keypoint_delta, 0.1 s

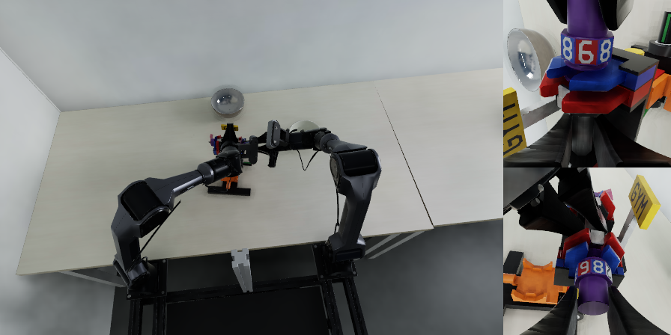R 0 841 539, -89 43 17, 10 -18 98, 22. L -88 837 542, -10 70 71, -6 71 -70, 16. Camera 998, -1 88 47, 100 1 0

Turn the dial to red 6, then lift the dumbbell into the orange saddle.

R500500500501499507500502492 L500500500501489511499511489
